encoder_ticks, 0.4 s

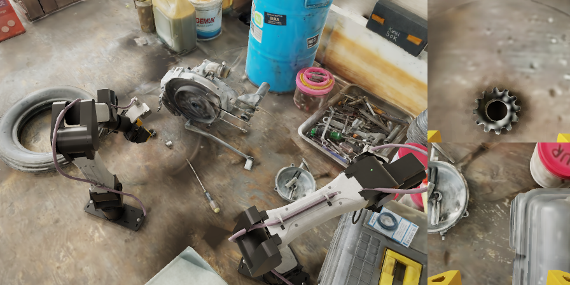R joints -46 63 77 -80 -20 -37, 193 -384 264, 52 -3 -85, -9 -100 -2, 46. L joints 28 88 41 -19 36 52, 314 324 53, 55 -36 -75, -53 -85 2, 62. Camera -291 -192 983, 55 21 -80, 36 -93 0
1520,2770,2923,1140,1818,1632,46,2365,3053,2512,1828,2457,2643,62

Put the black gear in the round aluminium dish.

1520,2770,2923,1140,1818,1632,47,2354,3072,2503,1866,2450,2629,62
